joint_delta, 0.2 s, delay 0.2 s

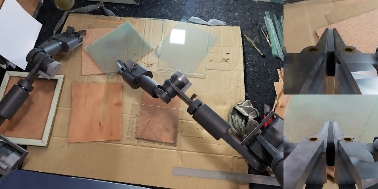R joints -48 93 31 -61 19 31 17, 636 128 29, 63 57 -52, 67 -74 0, 0. L joints -109 -85 115 -81 -2 42 -13, 771 320 27, 80 -21 -57, -25 -97 0, 0. Camera 49 -49 975, 43 6 -90, 14 -99 0

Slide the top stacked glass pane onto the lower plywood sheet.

R503511498516504492493500
